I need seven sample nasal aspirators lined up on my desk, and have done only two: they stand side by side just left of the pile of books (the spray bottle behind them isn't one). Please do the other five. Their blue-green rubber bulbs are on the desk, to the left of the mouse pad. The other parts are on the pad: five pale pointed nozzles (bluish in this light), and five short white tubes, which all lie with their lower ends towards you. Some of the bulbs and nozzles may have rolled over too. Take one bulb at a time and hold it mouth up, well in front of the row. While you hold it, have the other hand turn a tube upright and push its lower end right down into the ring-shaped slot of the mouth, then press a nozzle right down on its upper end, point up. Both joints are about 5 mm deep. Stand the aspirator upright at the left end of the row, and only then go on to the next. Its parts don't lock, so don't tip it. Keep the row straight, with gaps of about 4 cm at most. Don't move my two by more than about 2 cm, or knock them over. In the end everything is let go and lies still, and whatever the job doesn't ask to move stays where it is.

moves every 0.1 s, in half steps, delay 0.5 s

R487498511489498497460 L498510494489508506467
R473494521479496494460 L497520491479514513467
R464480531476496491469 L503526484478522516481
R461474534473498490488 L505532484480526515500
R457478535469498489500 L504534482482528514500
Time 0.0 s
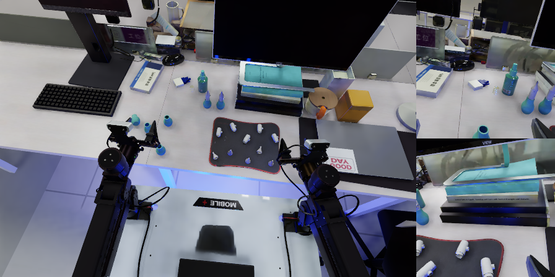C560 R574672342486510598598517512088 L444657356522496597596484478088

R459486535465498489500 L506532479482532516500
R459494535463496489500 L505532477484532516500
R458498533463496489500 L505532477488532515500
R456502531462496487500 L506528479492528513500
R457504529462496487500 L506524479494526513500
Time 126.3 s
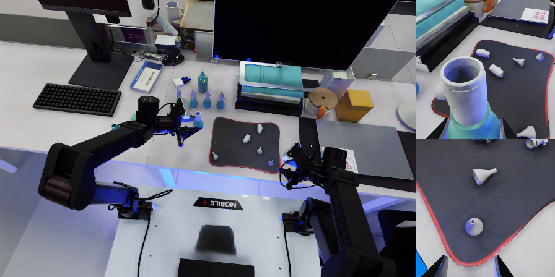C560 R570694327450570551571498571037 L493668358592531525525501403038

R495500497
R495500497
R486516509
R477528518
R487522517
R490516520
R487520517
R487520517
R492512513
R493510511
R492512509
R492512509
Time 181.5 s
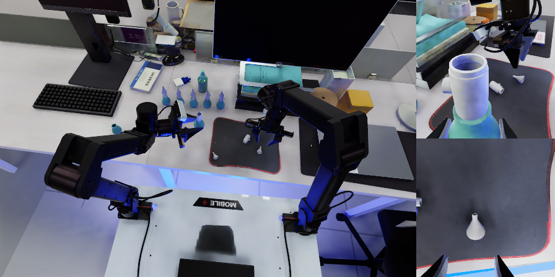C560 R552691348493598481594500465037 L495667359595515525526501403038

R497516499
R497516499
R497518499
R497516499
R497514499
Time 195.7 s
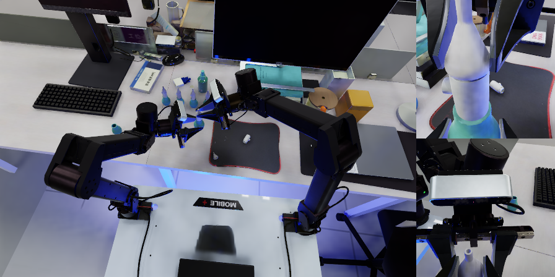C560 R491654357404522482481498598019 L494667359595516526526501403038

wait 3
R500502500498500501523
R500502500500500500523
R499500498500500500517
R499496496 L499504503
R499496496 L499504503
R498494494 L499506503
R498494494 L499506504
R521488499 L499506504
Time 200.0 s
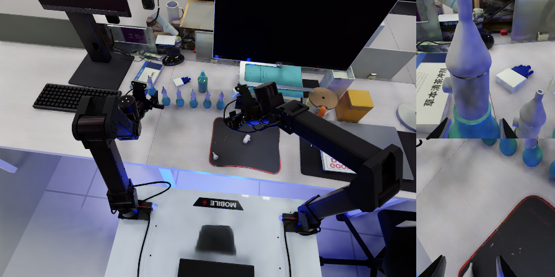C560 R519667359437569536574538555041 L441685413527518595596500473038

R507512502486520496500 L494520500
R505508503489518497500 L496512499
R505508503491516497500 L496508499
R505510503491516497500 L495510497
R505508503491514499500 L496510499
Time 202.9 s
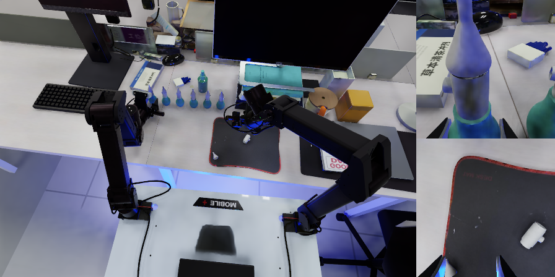C560 R528677359469588535595532504041 L439698414525517595597500474039

R514510498492512494500 L491462467
R514510498491512492500 L489474466491502503500
R516512499491514492500 L484466457487502504500
R516510499491512492500 L486466465491502503500
R516510499491514492500 L481476460489502504500
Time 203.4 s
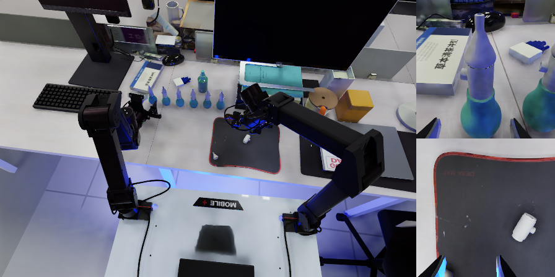C560 R530680359477592531596527490041 L436693407523518596597500476055

R518512498491516490500 L475478449484502503500
R516510497491512492500 L481480462489502504500
R516510497491512492500 L478492459486502502500
R518512498491514492500 L470496447484502503500
R518510498491512492500 L475494458489502504500
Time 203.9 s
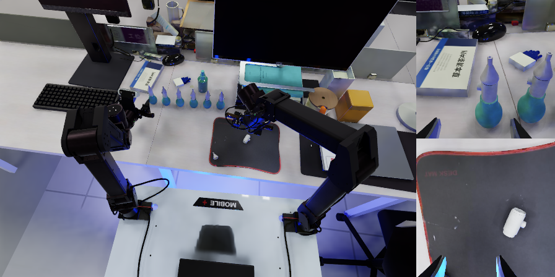C560 R532682359484595527595522480041 L431682399522523595597500477055

R518508498491512492500 L474508454486504502500
R516508497493514492500 L467516444486504502500
R518512496493514492500 L464516442486502502500
R518512496491512492500 L469526445486504502500
R516510497491512492500 L469536445486504502500
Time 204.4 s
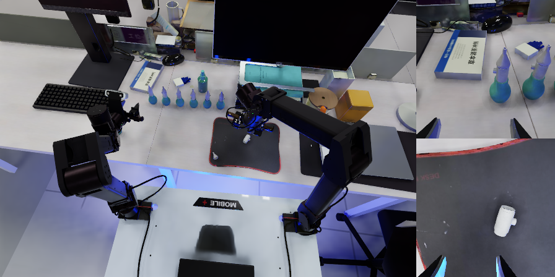C560 R534684359490597522594516469041 L424676389520530593598501478055

R518510496491512492500 L469540443486504502500
R518510496491514492500 L472540448489506504500
R518508496491512492500 L479538454491506503500
R516506497493510492500 L485536461492506501500
R516506497493508492500 L490528470494506500500
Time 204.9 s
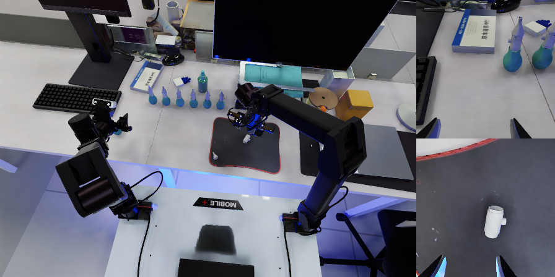C560 R536686359496598517591511460041 L414679377518539590598501480055

R513504496496506493500 L495520478496506499500
R513504496496506495500 L498514482
R511504496496506495500 L499512484
R511504496496504495500 L499510485499504498500
R511502496496504495500 L502508487
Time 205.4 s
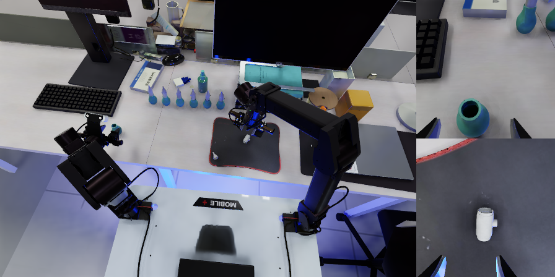C560 R537688360500599511588505452041 L406687367517546587598502480055

R511502496496504495500 L503508489497504497500
R511502496496504495500 L503508489
R511502496496502495500 L503506491
R511502496496502495500 L504504492
R509502497 L505502496
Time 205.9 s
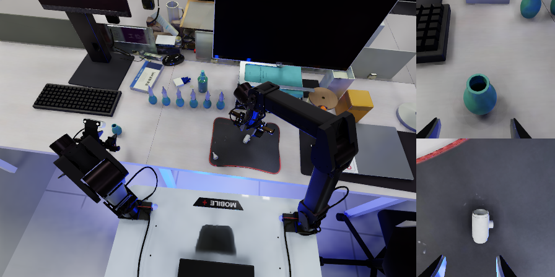C560 R538689359502600509586503449041 L403691363517548586598503479055

R509502497 L508500497
R509500497 L508498499
R509500495 L508496499
R509500495 L508498499
R509500495 L508498499
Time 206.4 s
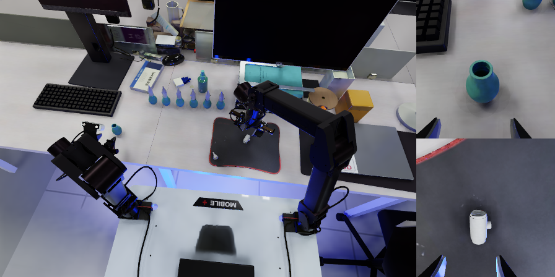C560 R538689360503600508585502448041 L402693361517550585598503479055

R509500495 L508496499
R509500495 L508496499
R509500495 L508496499
R509500495 L508496499
R508500497 L508496499
R506500498 L506498500
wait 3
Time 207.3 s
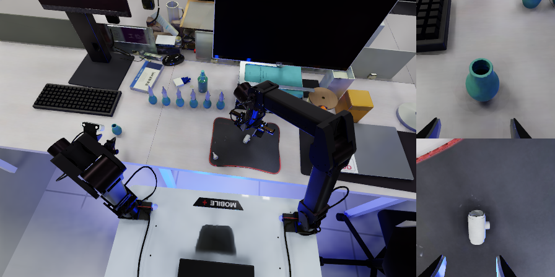C560 R539689359504600507585501447041 L402693360517550585598502479055

R503514501 L502510514508508497500
R501528504 L502520527517516494500
R500538506 L503520535525520494500
R500540506503498501500 L504514539530522494500
R500524506 L502502527520516498500
R498522507 L503500522518512498500
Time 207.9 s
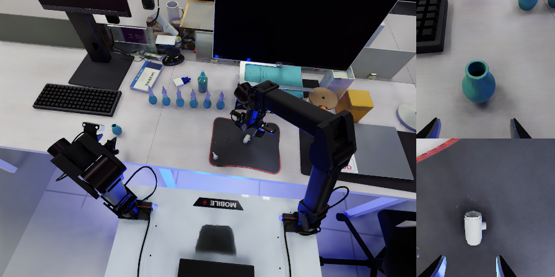C560 R540690359505600507585500447041 L403693361519548585597501477055

R498524507 L507504521516512497500
R499528504 L509506520515512495500
R499522504 L508502516509508497500
R499518504 L507502515
R499516504 L505504515
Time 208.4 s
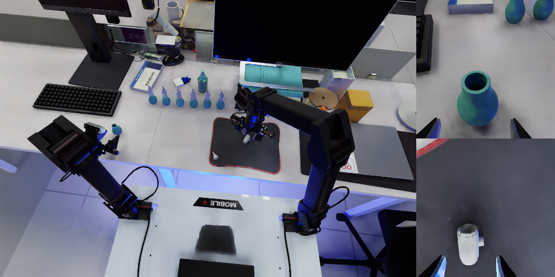C560 R540696359504600507585500447041 L403697367533533588593501464055

R499512503 L504504511
R499512503 L501506510
R499512503 L501508510
R499510503 L500506506
R498508501 L497504505
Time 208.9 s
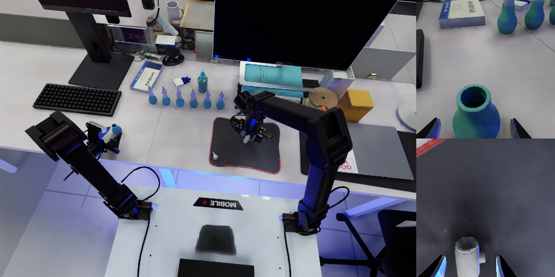C560 R540701360504600507585500447041 L405698371540525588591502458055

R498504501 L497504503
R500504500 L498504501
L498506501
L498506501
L498504501
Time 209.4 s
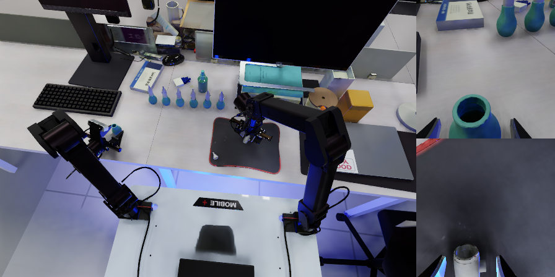C560 R540703360504600508585500447041 L406699373541524588590502457055

L498504501
L498504501
L498504501
L498504501
L498504501
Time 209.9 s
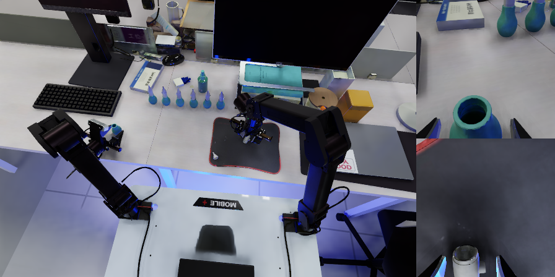C560 R540703360504600508585500447041 L406699373541524588590502457055

L498504501
hold
hold
hold
hold
hold
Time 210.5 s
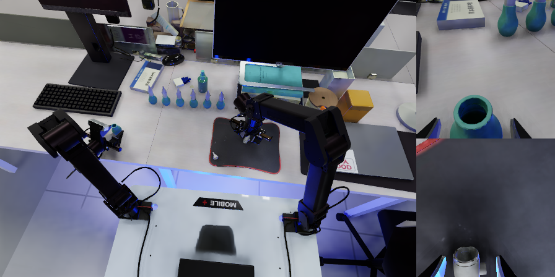C560 R540703360504600508585500447041 L406699374541525588591502458055

hold
R498500501500498500460 L500502500500500500460
R498500501500498500460 L500500500500500500460
R498500501500500500475 L500500500500500500460
R498498501500500500478 L499500498500500500464
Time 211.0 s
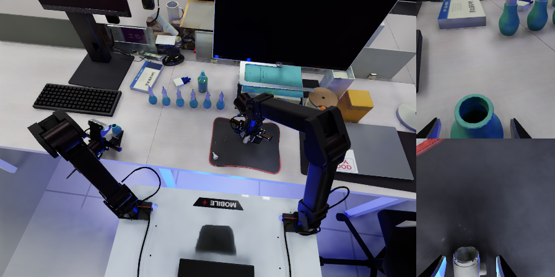C560 R540703360504600508585500448041 L406699374540525588591502458055

R498498501500500500478 L500500500500500500464
R500498500500500500478 L502500499500500500464
R498490501507492502490 L504472499
R496482501516484505490 L508440497
R495476504521480506490 L512430498
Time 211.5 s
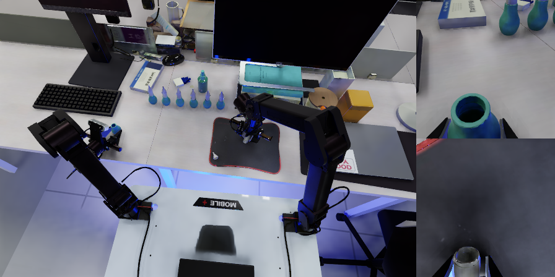C560 R540704360504600507585500448023 L406699374540525588591502459038

R492468509525478506490 L523438494497504497490
R490468508525478506490 L532440494496506495490
R490472508523480505490 L529450492497506497490
R487470506523478507490 L537454492497512497490
R485464507526476508490 L549454490497520499490
R486468509523482507490 L543464490499518498490
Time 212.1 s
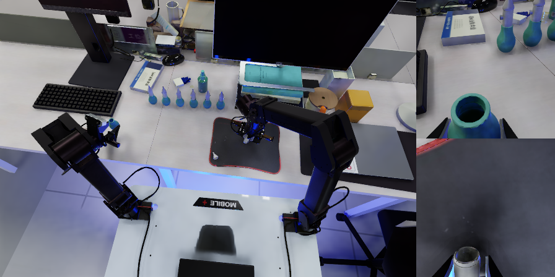C560 R540701360500599516590507456023 L408688373539525588591504458038

R484472508521482506490 L551470487499520498490
R482472504521480506490 L561468488499524498490
R480466504523480507490 L572462487501526497490
R479464507524480509490 L575470486501526497490
R478466505522478510490 L575476486501524497490
